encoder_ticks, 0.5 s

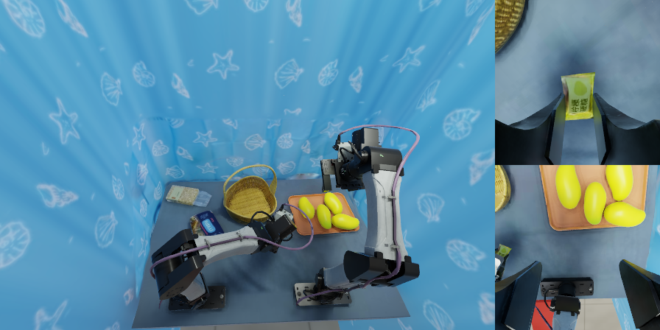R joints -10 85 110 -88 -4 -10, 269 -270 318, 46 0 -89, 1 -100 1, 87. L joints -64 86 54 -28 -16 -23, 177 -51 84, 46 -29 -84, -59 -81 -4, 28. Camera -122 57 893, 66 -2 -75, -3 -100 1
1932,3010,3294,1049,1998,1939,87,1322,3032,2659,1726,1864,1785,28

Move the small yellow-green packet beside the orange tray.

1932,3010,3294,1049,1998,1939,87,1217,3314,2925,1740,1794,1617,0
